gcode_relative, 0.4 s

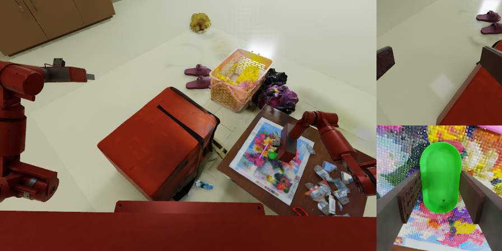R 525 -433 22, 0 -1 -100, 94 -35 0, 38. L 646 419 407, 75 2 -66, 3 -100 0, 94. Base. Camera 113 -5 841, 59 2 -81, 2 -100 -1

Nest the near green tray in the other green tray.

T1 G91 G1 X0.0 Y0.0 Z0.0 A0.0 B0.0 C0.0 S32.0
